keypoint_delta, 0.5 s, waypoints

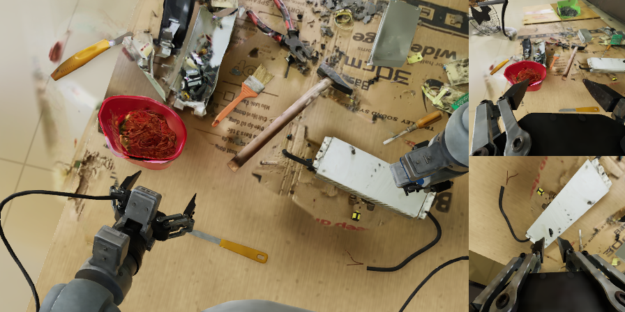R 343 1089 254, -3 100 1, -34 -2 94, 28. L -113 971 220, 31 59 75, 92 0 -38, 101. Camera 1192, 0 96 27, 100 0 0

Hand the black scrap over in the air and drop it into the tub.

R503549507513499494499501498
